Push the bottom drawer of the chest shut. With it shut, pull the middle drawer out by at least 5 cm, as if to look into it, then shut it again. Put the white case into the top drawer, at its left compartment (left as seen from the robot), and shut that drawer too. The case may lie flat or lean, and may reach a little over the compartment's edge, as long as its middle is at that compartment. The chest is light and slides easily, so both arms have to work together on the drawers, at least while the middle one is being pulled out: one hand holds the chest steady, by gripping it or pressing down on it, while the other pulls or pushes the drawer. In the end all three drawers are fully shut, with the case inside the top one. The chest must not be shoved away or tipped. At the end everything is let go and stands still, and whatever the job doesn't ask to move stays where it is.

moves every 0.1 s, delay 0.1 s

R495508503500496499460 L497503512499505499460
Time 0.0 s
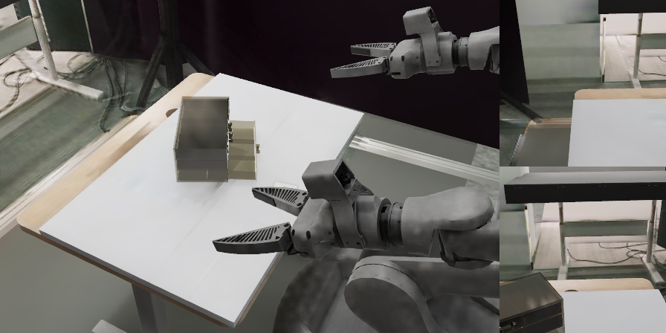C540 R556634507418534546550502587119e687589412 L497642386417540540543500590119e638584314

R490516506500492498460 L494505524498509499460
R486518507500490498460 L492503531499511499473
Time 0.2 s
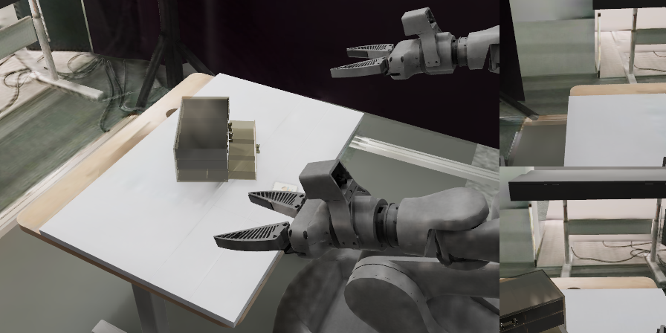C540 R555637508417536542545501589075e686594416 L496644390420542544548501588075e635588312

R485517507500489498473 L492503531499512499500
R485517507500490498482 L492502531498512499500
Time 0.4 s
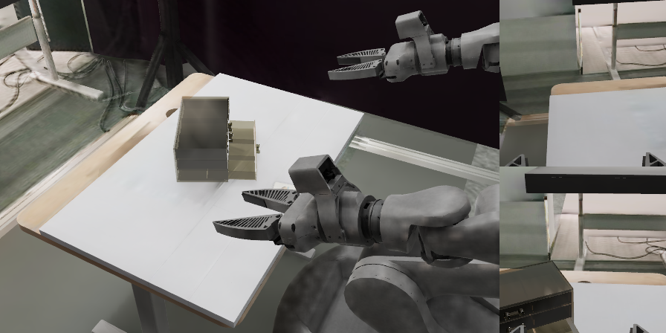C540 R552641510414537535538500592051e686600422 L494646396425543550555501583073e629595310

R485518507500490498500 L491503531498512499500
R485518508500490498500 L491502532499512500500
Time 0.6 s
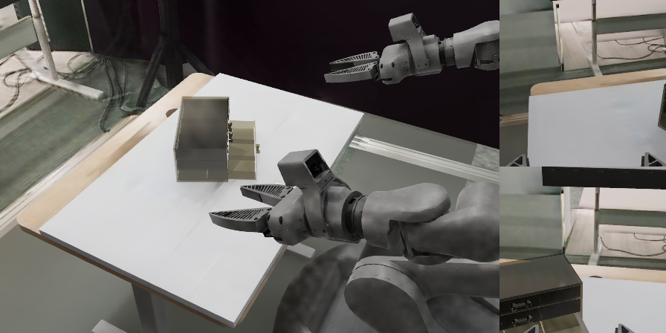C540 R550645511413539529532500595047e684606428 L493647402430545555562502578073e622601309

R486517508500490498500 L491504531498511499500
R486517508500489498500 L492505530498511499500
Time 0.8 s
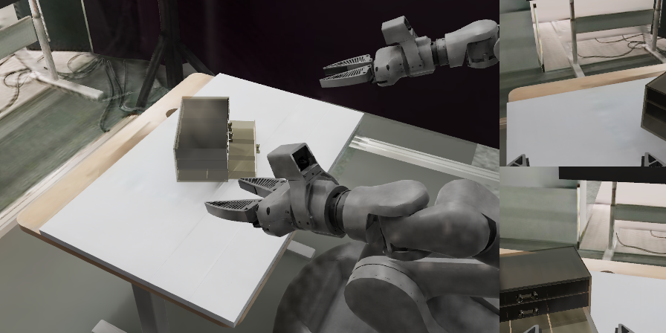C540 R547649513411540523525499597047e683611436 L491648408435547560568502573073e614607308

R486518508500489497500 L491503530498512499500
R486517509500490497500 L491504529498512499500
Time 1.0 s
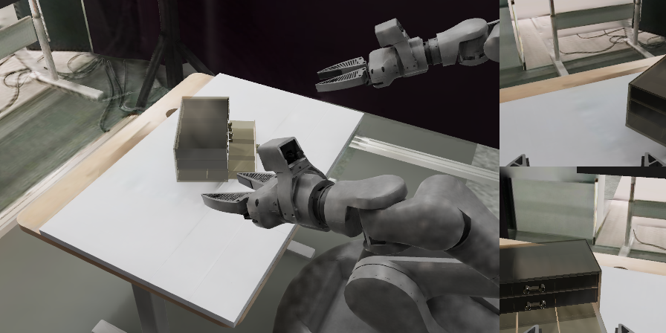C540 R544653514411542516517499599047e681615443 L490649413440548564574502567073e604612307

R485517509500490498500 L490504529498512499500
R486517509500490498500 L491504530498512499500
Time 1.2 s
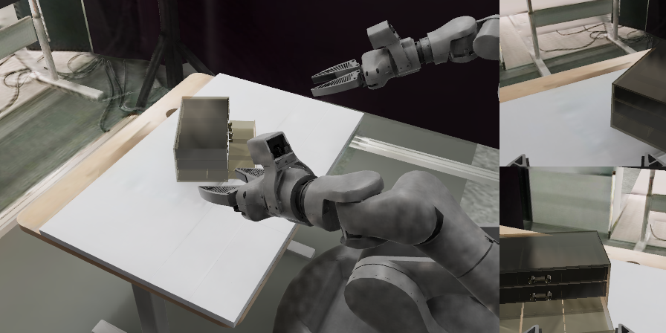C540 R542657516411545509510499600047e679618451 L487650419446550568579502561073e594616307

R486515510500490498500 L492504530498511499500
R485515510500490498500 L492504530498511499500
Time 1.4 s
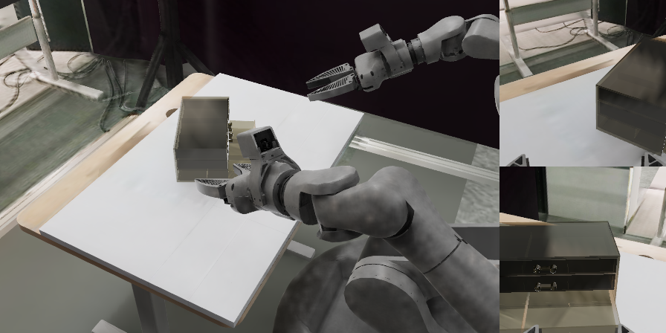C540 R539661518411546503503500600047e676620458 L486652425452551571584502554073e584618308

R485515509500490498500 L491504529498512499500
R485515508500489499500 L490504528498512500500
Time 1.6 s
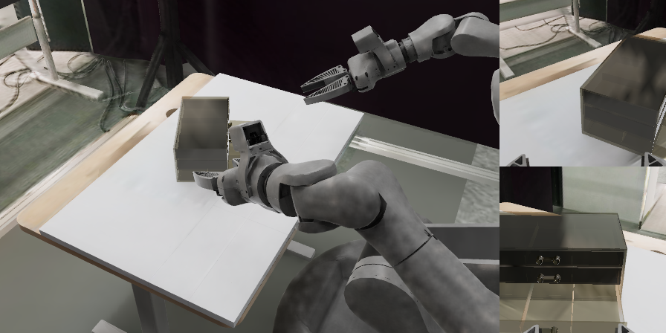C540 R536666519413548494493500600047e672622467 L484653432461553575589502545073e572619309

R485514509501489499500 L490504528498511500500
R485514511501490498500 L490504529498511499500
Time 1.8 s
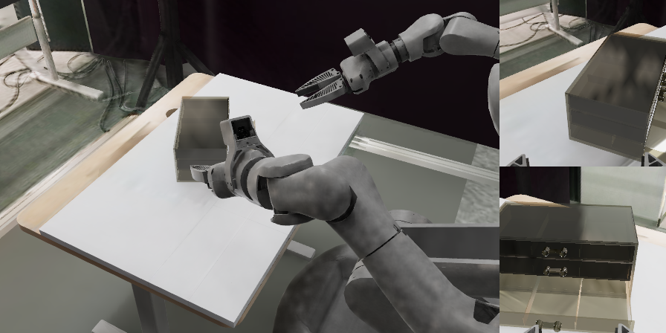C540 R534669520414549489488501599047e669622472 L483655436466554577592502540073e565619311

R485515511501490498500 L490503528498511499500
R490508509501494499500 L491500515498506500500
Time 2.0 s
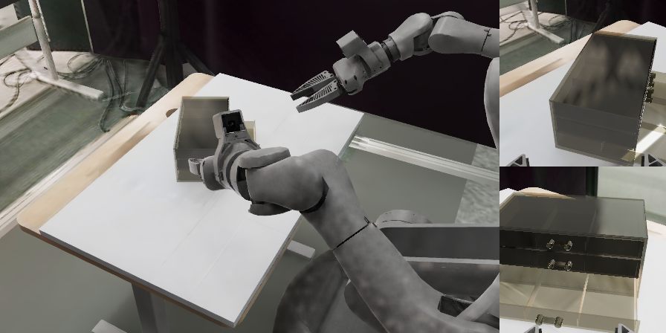C540 R531672521416551482480501598047e665623478 L482656442473556578595501532073e556619313

R492506509501495499500 L492499514499506500500
R492510506501494499500 L496503518499507499500
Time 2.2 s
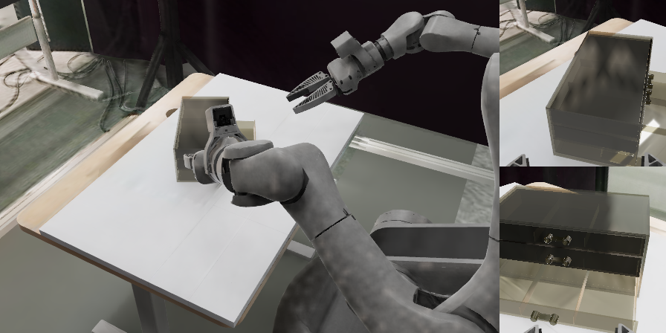C540 R530674522417551480477501597047e662623482 L481657445476557579596501529073e550618315

R491509508501494499500 L493501517499507500500
R494503506501496500500 L495498510499504500500
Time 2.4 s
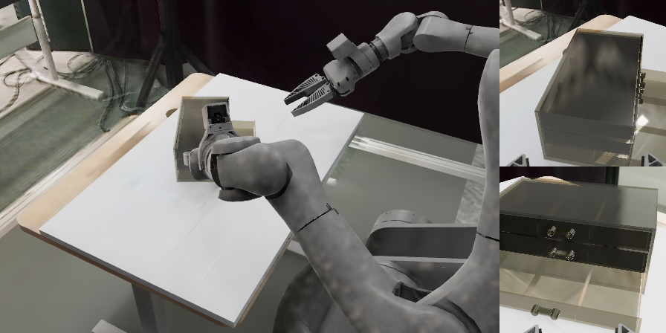C540 R528676523418552476473502596047e659624485 L480657448480558579597500524073e546617316

R494502506501497500500 L495498508500503500500
R495505503501497499500 L499501510500504499500
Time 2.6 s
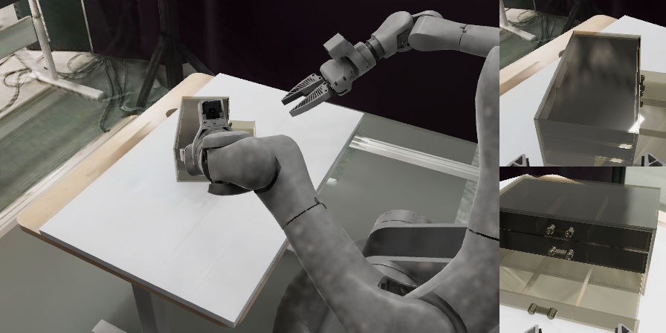C540 R527677524419552475471501596047e656624487 L479657450482558579598501522073e542616318

R495504504501497499500 L498501509500504500500
R496503503 L497499508500503500500
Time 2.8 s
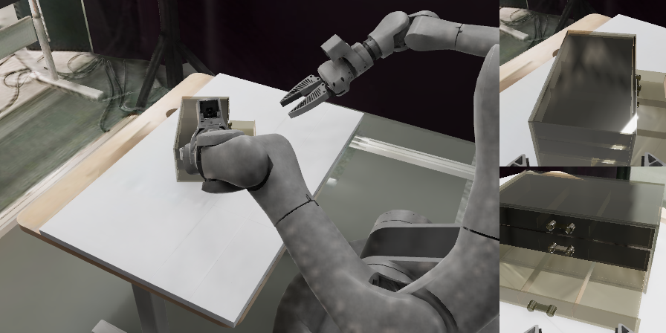C540 R526678525420553473469501595047e655624488 L478658451484558580598500519073e540615319

R496503504501498500500 L498499507499503500500
R497503502500497500500 L498499506
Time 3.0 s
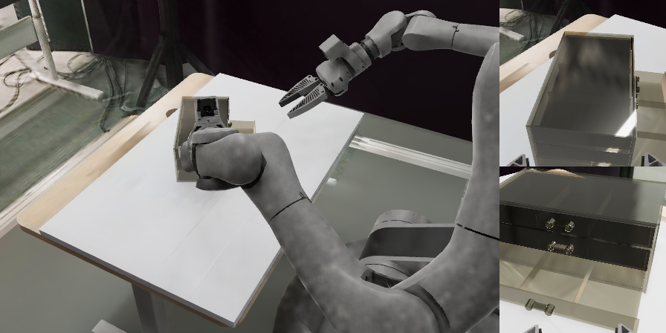C540 R526679525420553472468501595047e653624489 L478658453486559580598500517073e538615320

R497502503 L498500505500502500500
R497502503501498500500 L499502505500502499500
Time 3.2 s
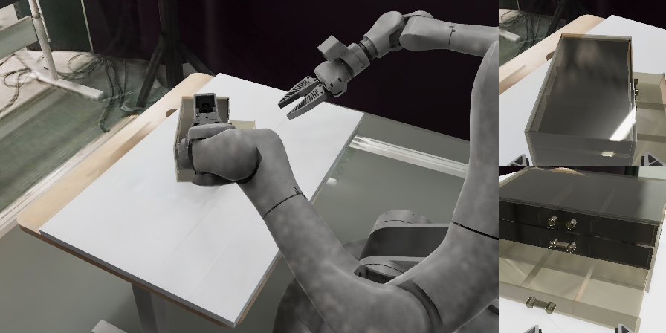C540 R525679526420553471467502594047e652624490 L478658454487559580599500516073e537614321

R497502502 L498501504
R498501502 L499499502
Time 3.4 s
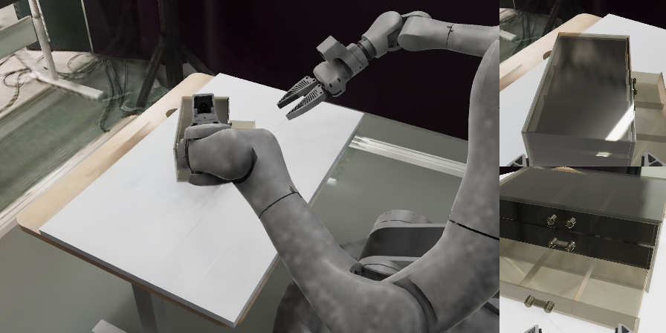C540 R525680526421553470466501594047e651624491 L477658455488559580599500516073e536614321

Re501497505
Re502497504
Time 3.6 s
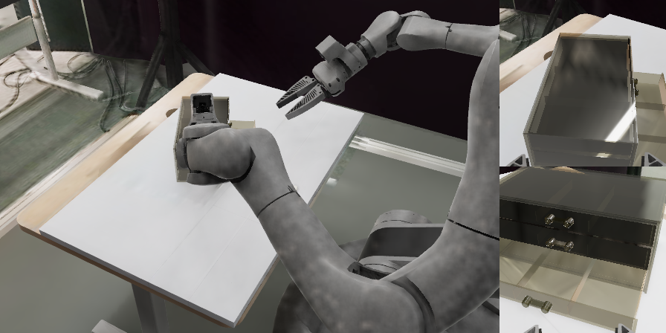C540 R524680526421553470465501594047e651623491 L477658455488559580599500516073e536614321

hold
hold
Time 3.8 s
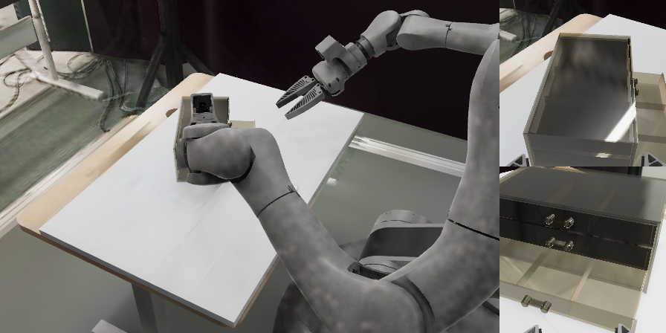C540 R524680526421554470465501594047e651623492 L477658455488559580599500516073e536614322

hold
R497505493499503500500 L499503515501501500500
R494509487499506500500 L497507529503501500500
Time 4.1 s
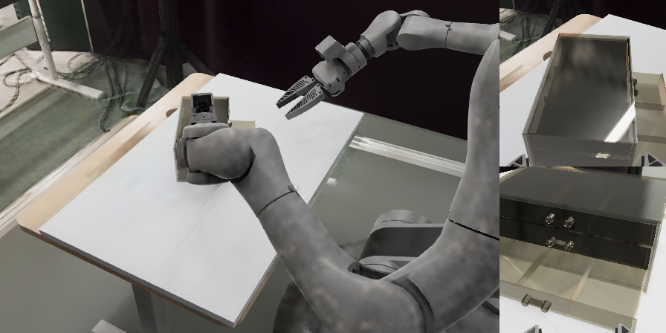C540 R524680526420553472467500594047e652624490 L478659457489559580599499514073e535615323

R494512483499507499500 L492507534504499501500
R494514483500507499500 L492506535504499502500
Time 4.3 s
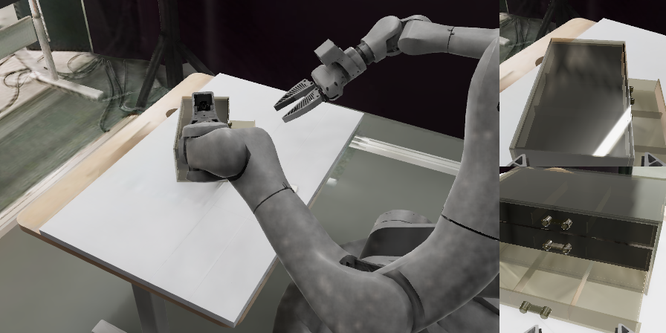C540 R522682523419553476472501596047e653625487 L477661464489557582599499514073e534617328

R494514483500508499500 L493506535504499501500
R495513484500508499500 L492506534504499501500
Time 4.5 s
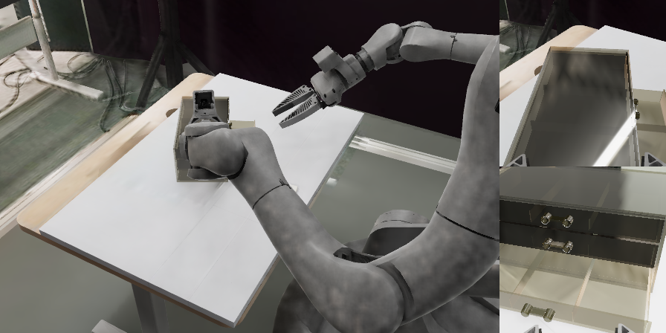C540 R521684520418553481477501597047e655626483 L476663471489555583599499514073e533618332

R495513484499507499500 L492506535504500501500
R494514484499507499500 L493506536504500501500
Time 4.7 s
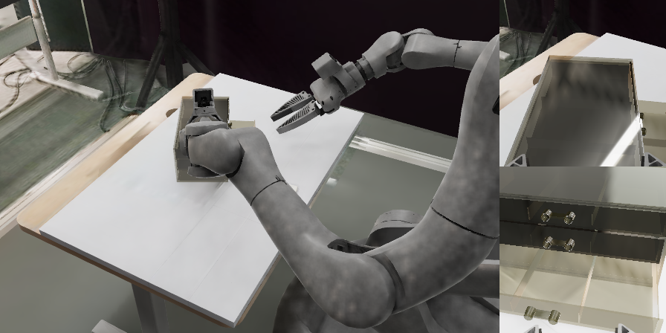C540 R520687517417553485482501598047e656627479 L476665478489552585599499514073e531620338

R494513485500508500500 L492506535504499501500
R493513483500509500500 L493509534505499501500
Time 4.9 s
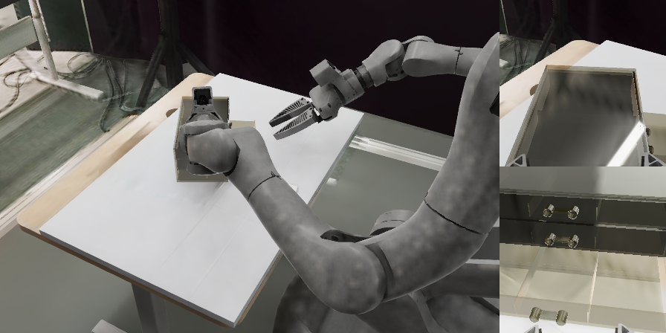C540 R518689514416553489488501599047e657628474 L475666485489550586599499514073e531621343

R493516481500509499500 L493512534504499501500
R495512485500506499500 L495510524
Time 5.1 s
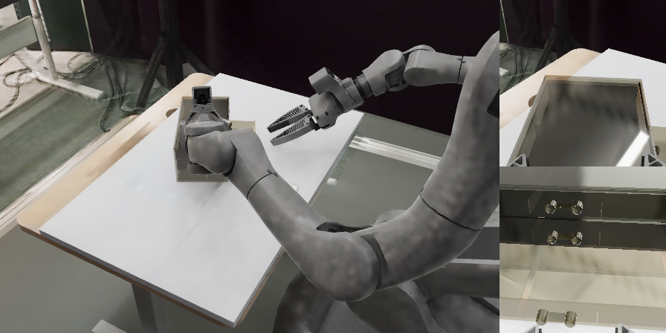C540 R517692510416554495495501600047e657629469 L474669492488547587599499514073e530621348

R489509489499505500500 L496509512
R481509491500506500500 L497515504
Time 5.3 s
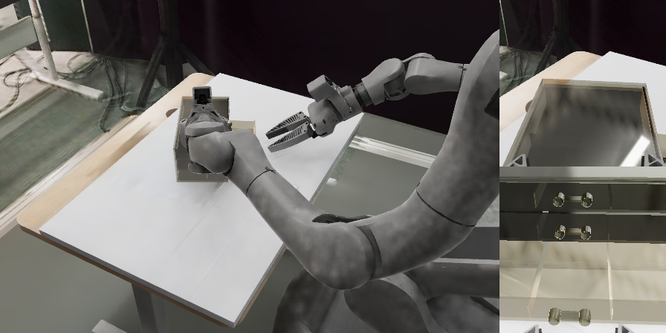C540 R515694507416554497498502600047e656631465 L473671495488547588599499514073e530622351

R473505495500504500500 L498515501
R470500500 L498511500
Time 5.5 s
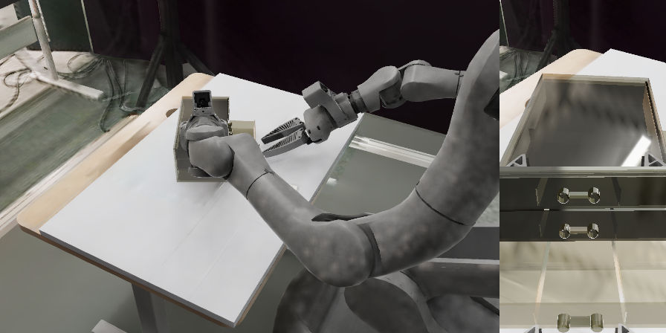C540 R511696505416554500501502600047e653632463 L473673495488546588599499514073e530622351

R469498505 L498509498
R468498504 L499508497
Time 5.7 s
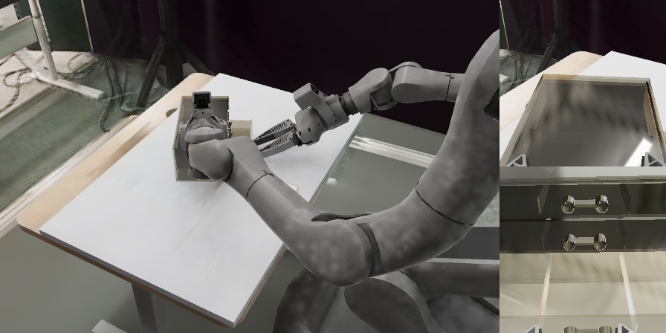C540 R505696505416554500501502600047e648633464 L473673496488545588599500514073e530622352

R469498504 L499508497
R470498504 L499508497
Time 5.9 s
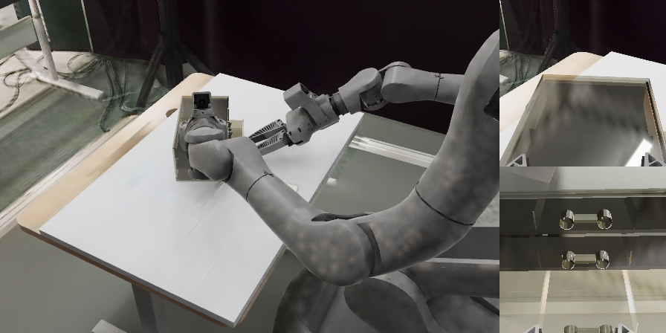C540 R497696505416554500501502600047e642635465 L473673496488545588599500514073e530622352

R482498504 L499508497
R488498504 L499508497
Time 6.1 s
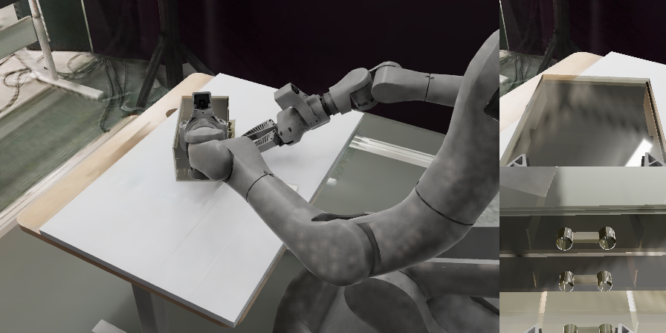C540 R495696505415553500501502600047e639635465 L473673496488545588599500514073e530622352

R488500502 L499508497
R491499502 L499508497
